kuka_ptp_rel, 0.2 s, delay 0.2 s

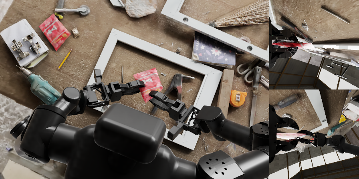R joints -48 -48 114 -86 33 -14 -33, 273 -34 134, 27 91 -32, 42 19 89, 34. L joints 10 25 -21 -78 107 40 -10, 309 26 112, 50 -82 -29, 44 -5 90, 17. Camera 53 -17 1525, 16 5 -99, 28 -96 0

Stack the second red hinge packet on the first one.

R: PTP_REL {A1 -1.38, A2 -5.70, A3 0.83, A4 -2.92, A5 2.09, A6 -2.32, A7 -1.36}
R: GRIP(35.5)
L: PTP_REL {A1 4.56, A2 0.15, A3 3.37, A4 -4.03, A5 1.97, A6 -4.75, A7 1.80}
L: GRIP(0.0)
